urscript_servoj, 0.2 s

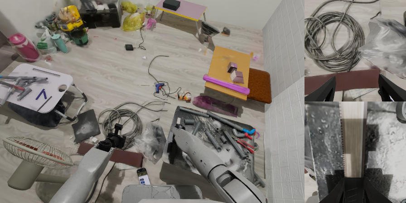R joints -13 -5 33 44 -65 -39 -39, 447 -98 32, 1 -1 -100, -24 -97 1, 25. L joints -9 28 -23 -77 23 25 3, 452 267 130, 54 -17 -83, -31 -95 0, 58. Torso joints -418. Base. Camera 160 58 1083, 50 1 -86, 1 -100 0
servoj([-0.2243, -0.0945, 0.5818, 0.7748, -1.1312, -0.6849, -0.6740]) # right
rq_move(185) # right
servoj([-0.1527, 0.4927, -0.3968, -1.3472, 0.4016, 0.4406, 0.0441]) # left
rq_move(89) # left
set_torso([-0.418])
set_base([0.000, 0.000, 0.0000])

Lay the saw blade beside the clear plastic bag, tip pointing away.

servoj([-0.2420, -0.0870, 0.5875, 0.7390, -1.1252, -0.6808, -0.6552]) # right
rq_move(255) # right
rq_move(88) # left
set_base([0.000, 0.000, -0.0003])
